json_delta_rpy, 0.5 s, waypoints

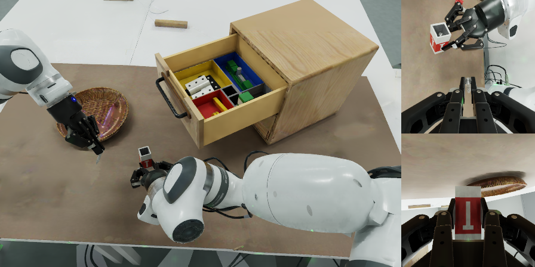R 396 187 108, 72 46 -52, -47 87 13, 32. L 381 303 220, -41 -50 -76, -89 1 47, 11. Camera -2 -3 862, 57 3 -82, 5 -100 0

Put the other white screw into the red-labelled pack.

{"right": {"position": {"x": -1.5, "y": -2.2, "z": 0.3}, "rotation": {"roll": -0.1, "pitch": 0.0, "yaw": 0.0}, "grip": 0.24}, "left": {"position": {"x": 37.5, "y": -105.5, "z": 26.4}, "rotation": {"roll": -19.4, "pitch": -16.4, "yaw": -7.5}, "grip": 0.02}}
